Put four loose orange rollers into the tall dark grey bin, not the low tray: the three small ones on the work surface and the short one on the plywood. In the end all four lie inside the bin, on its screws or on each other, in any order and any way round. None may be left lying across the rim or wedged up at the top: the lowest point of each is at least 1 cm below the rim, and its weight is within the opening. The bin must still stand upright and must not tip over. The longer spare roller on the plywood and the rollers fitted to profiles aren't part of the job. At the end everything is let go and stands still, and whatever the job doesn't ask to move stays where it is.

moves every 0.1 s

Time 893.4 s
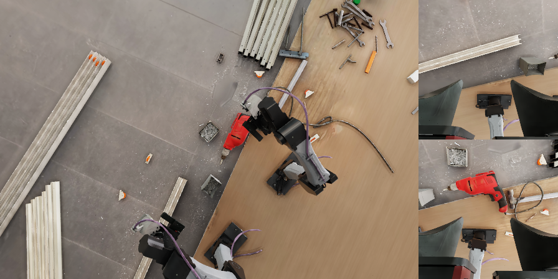C587 R553786283465589530565500576087 L461785181464588532566500575087

R501509502501498500460
R501517504501496499460
R503525507502494499478
R504527508504491500500
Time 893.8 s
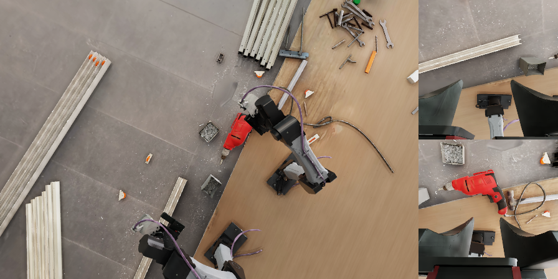C587 R553794285467590528564499577047 L461785181464588532566500575087

R505528509505490500500
R504528509505488500500
R503528512505488500500
R503527514504487499500
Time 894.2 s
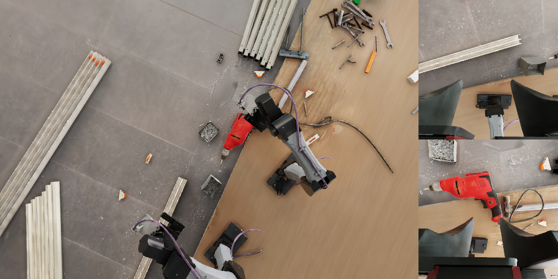C587 R555807290467590527557496582047 L461785181464588532566500575087

R503526517504487499500
R503525521505487500500
R502526525504487499500
R503527527503487498500
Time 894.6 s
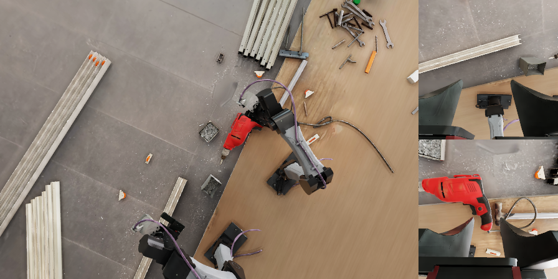C587 R557815297466590528550492586047 L461785181464588532566500575087

R502524530502487498500
R503521532503487498500
R502517535503486499500
R501513538504486499500
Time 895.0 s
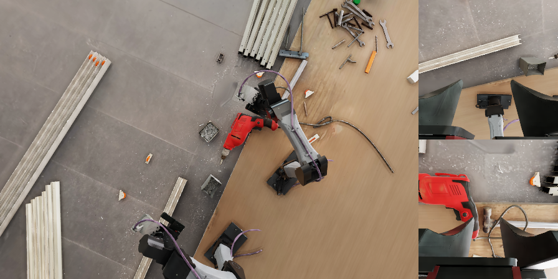C587 R559825306467591524541491591047 L461785181464588532566500575087

R500508542505486500500
R498502546508486501500
R498499547508487501500
R499500547508487501500
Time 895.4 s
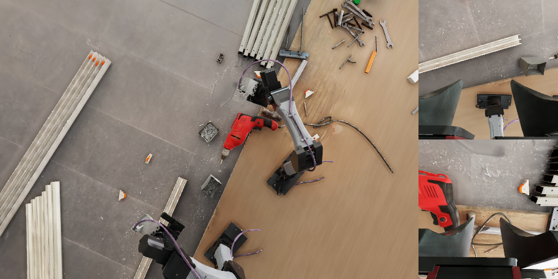C587 R561830319467592523531488594047 L461785181464588532566500575087

R499501547508487501500
R500502547508487500500
R499502547507487500500
R499502547507487500500
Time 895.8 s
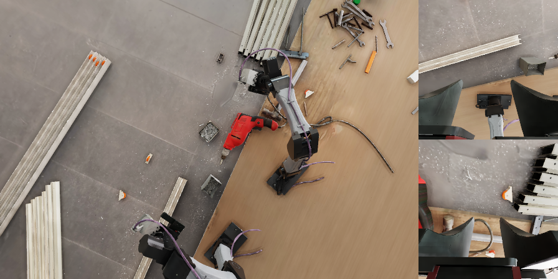C587 R563834332467591523522484596047 L461785181464588532566500575087

R500506544507487501500
R500510541506487500500
R499517536506487500500
R498521533506488501500
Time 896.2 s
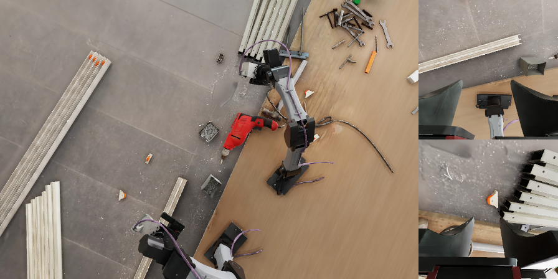C587 R565841343467592522512481597047 L461785181464588532566500575087

R497514523506490501500
R497512519504492501500
R496510517504493502500
R496511516503494502500
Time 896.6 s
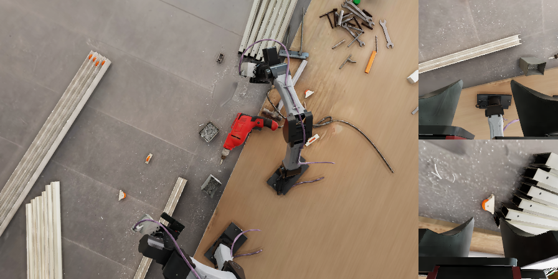C587 R565848347466592521505480598047 L461785181464588532566500575087

R497511513502495502500
R497508512502496502500
R496505512502497502500
R496504511502498502500
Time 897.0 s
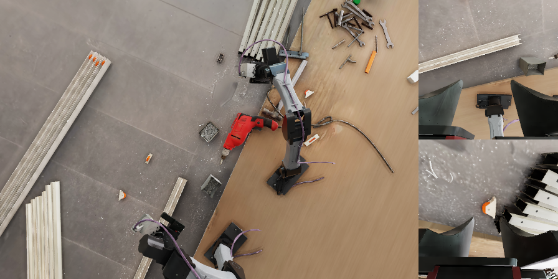C587 R565853347467592518503482598047 L461785181464588532566500575087

R495503511503498503500
R496502511503498503500
R496503509502498502500
R497505506
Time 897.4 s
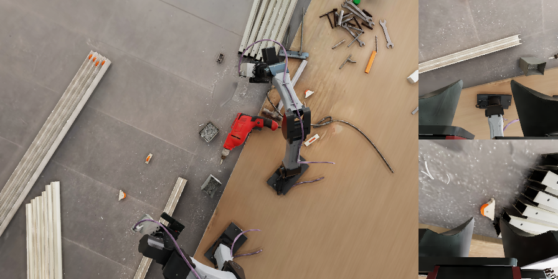C587 R565854348466592519503481598047 L461785181464588532566500575087

R497505507
R497503506
R497503505
R497503504
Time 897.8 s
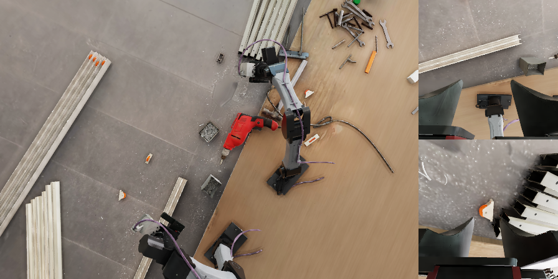C587 R565854349466592520503480598047 L461785181464588532566500575087

R497503503
R498503503
R497503504
R498502503
R498501502
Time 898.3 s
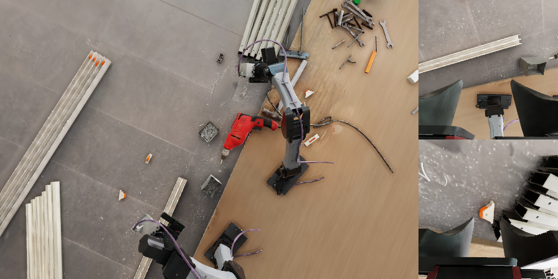C587 R565856349465592519502480598047 L461785181464588532566500575087

R499497503
R499496503
R499497502
R500497502
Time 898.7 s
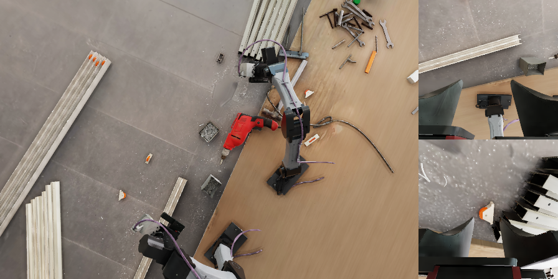C587 R564856349465592519502480598047 L461785181464588532566500575087

R500497502
R500497502
R500497502
R500497502
R500497502
R500498501
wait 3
R501499501499503501500
R501499502498505502500
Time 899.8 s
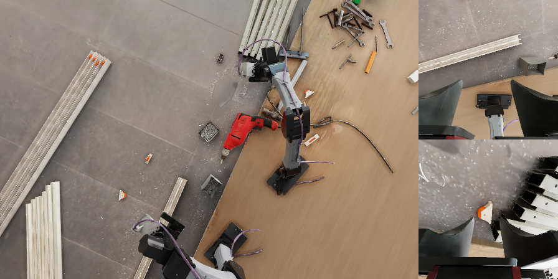C587 R565855350464591520502479598047 L461785181464588532566500575087

R502500503498506502500
R502504501497506501500
R502511497495505500500
R501516495494504500500
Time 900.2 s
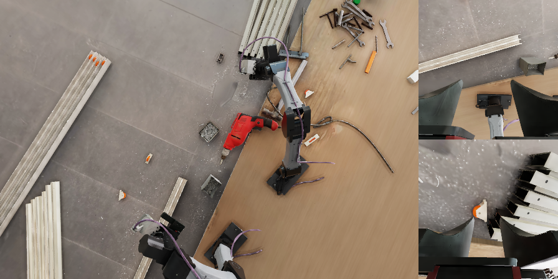C587 R565854352464591522506478597047 L461785181464588532566500575087

R502520493494503499500
R502520492493502499500
R502518492494502499500
R502518493494502499500
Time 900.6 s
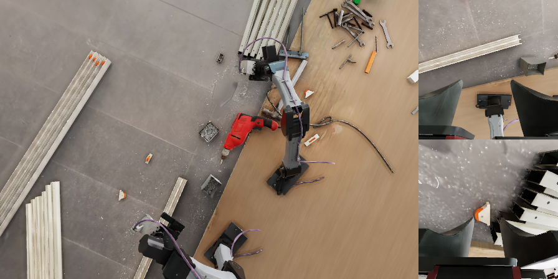C587 R565858351464591520506481598047 L461785181464588532566500575087

R502517492494502499500
R502515493495502499500
R502513493495502500500
R501512493495502500500
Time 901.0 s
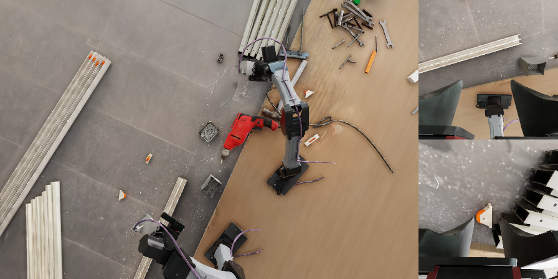C587 R565860351465592518506483598047 L461785181464588532566500575087

R501512494496501499500
R501512494497499499500
R501510495497499499500
R501509494497499499500
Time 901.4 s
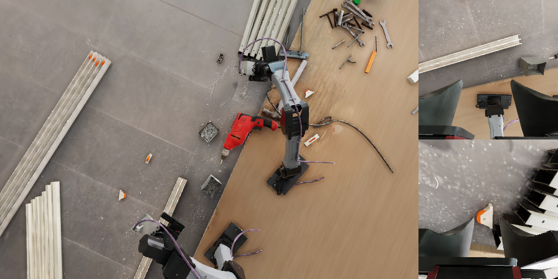C587 R566860351465592518506483598047 L461785181464588532566500575087

R500509495497499499500
R500509495497500499500
R501509495497500499500
R500507495
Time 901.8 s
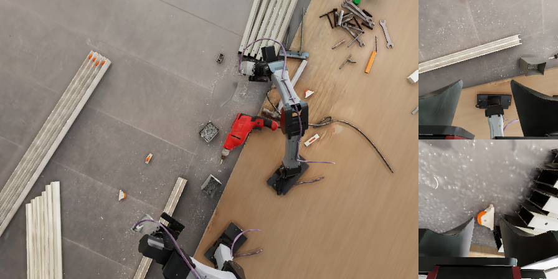C587 R566862350465592516505484599047 L461785181464588532566500575087

R500504496
R500503497
R500502497
R501502498
R501502498
R501502498
R500502498
R501502498
R501501498
R501502498
R501501498
R501501498
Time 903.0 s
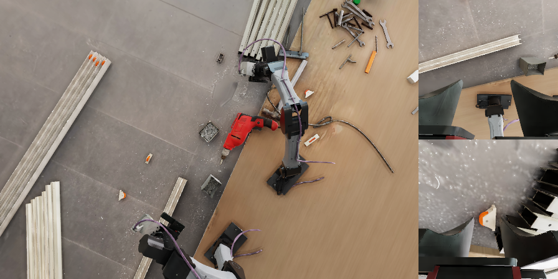C587 R566862350465593515505486599047 L461785181464588532566500575087

hold
hold
hold
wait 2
R500499501500500500468
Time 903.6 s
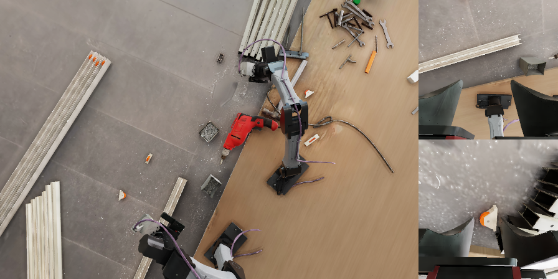C587 R566863349465593515505486599040 L461785181464588532566500575087

R500499501500500500468
R500499501500500500482
R500499501500500500487
R500499501500500500487
R500499502501500500487
R499486505504500501490
R498474507506500501490
R498462509509500502490
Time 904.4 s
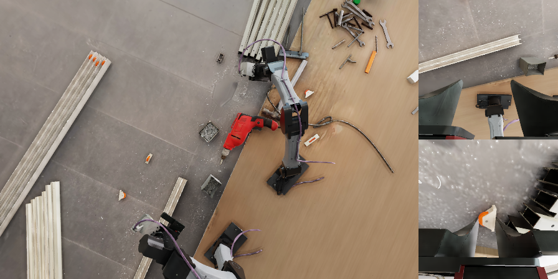C587 R566863349466593515505486599030 L461785181464588532566500575087

R498449512512500503490
R497436510512499503490
R495429505510498503490
R491421497509494503490
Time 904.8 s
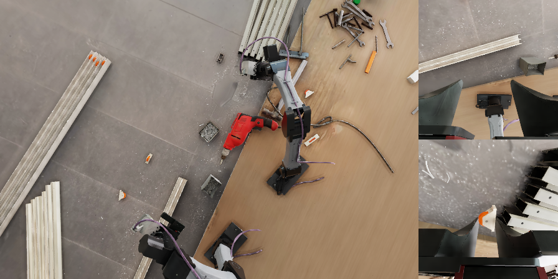C587 R566852348465592516505485599030 L461785181464588532566500575087

R487415491509490503490
R487430496510491504490
R479436491511489505490
R475443477508488505490
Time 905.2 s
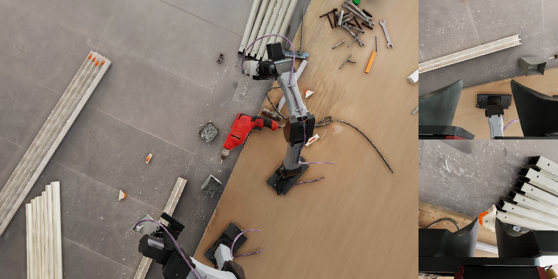C587 R566836344465592515499483599030 L461785181464588532566500575087

R471451467506487504490
R470457465508487505490
R473471459505488505490
R475482457503489504490
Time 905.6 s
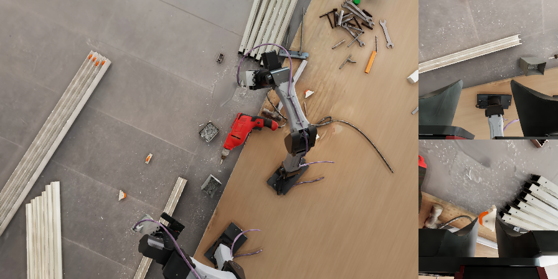C587 R559827332462592513489481598030 L461785181464588532566500575087

R474486459503489504490
R474486459504489505490
R475485460504489505490
R476485459504490505490
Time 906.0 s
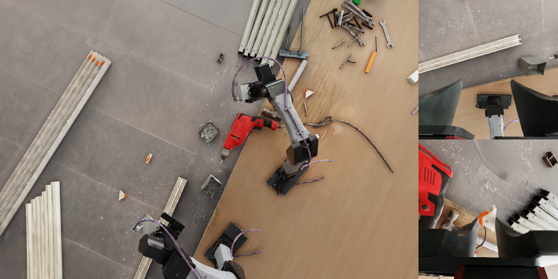C587 R553827319461592509480482596030 L461785181464588532566500575087

R475486459503490505490
R475487458503490505490
R476488458503491505490
R477488458502492505490
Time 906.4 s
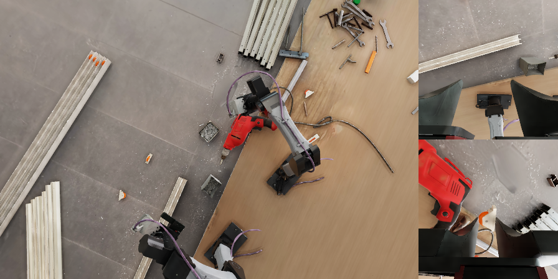C587 R547826306460591506470481593030 L461785181464588532566500575087

R477489457501493505490
R478490458501493505490
R479491458501493505490
R479491458501493505490
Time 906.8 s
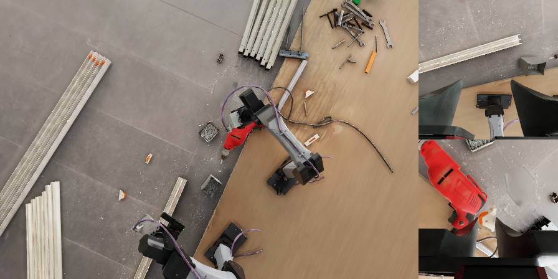C587 R541825293458591501462481590030 L461785181464588532566500575087

R479491458501493505490
R480492457501494505490
R481492458501494504490
R483492458501494504490
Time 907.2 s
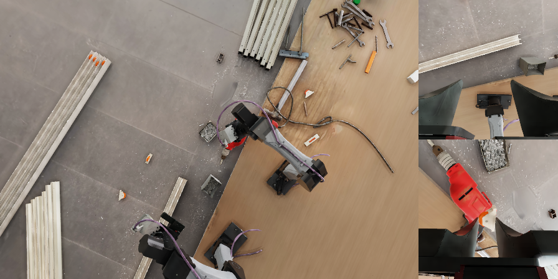C587 R534824279456590497453480586030 L461785181464588532566500575087

R483493459501495504490
R484494459500495503490
R484494460500495503490
R484494460500495503490
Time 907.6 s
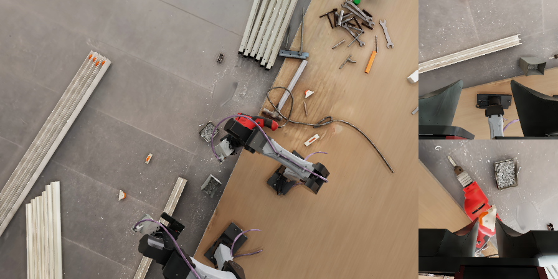C587 R528824266457590492446481582030 L461785181464588532566500575087

R484494460500495503490
R484494460500495504490
R485494460500496504490
R486494459500496503490
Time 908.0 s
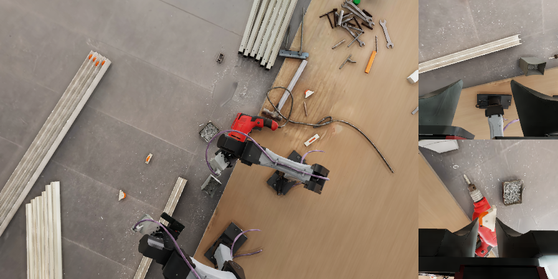C587 R523824253457589488439481577030 L461785181464588532566500575087

R485494460499496503490
R485494460499496503490
R483494461499495503490
R482494461499495503490
